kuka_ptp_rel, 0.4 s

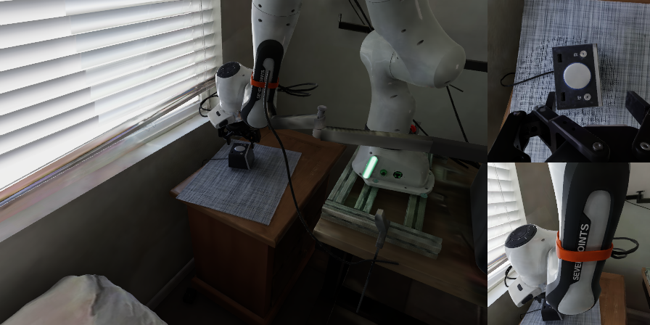R joints 58 35 -41 -144 -2 169 -80, 455 32 105, 9 -36 -93, -97 -24 0, 86. Camera -48 865 685, 42 -71 -56, -86 -51 0

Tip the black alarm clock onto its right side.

PTP_REL {A1 0.56, A2 0.68, A3 -0.33, A4 -0.12, A5 1.51, A6 0.87, A7 -1.76}
